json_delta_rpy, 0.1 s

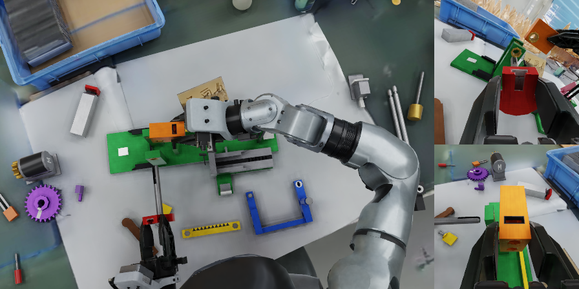R 313 27 150, 21 86 -46, 97 -24 0, 26. L 178 113 104, 99 -17 -2, -13 -86 49, 32. Camera 155 4 824, 17 -5 -98, -30 -95 0

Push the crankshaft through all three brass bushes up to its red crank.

{"right": {"position": {"x": -0.3, "y": 1.0, "z": -0.7}, "rotation": {"roll": 0.0, "pitch": 0.0, "yaw": 0.4}, "grip": 0.00}, "left": {"grip": 0.00}}
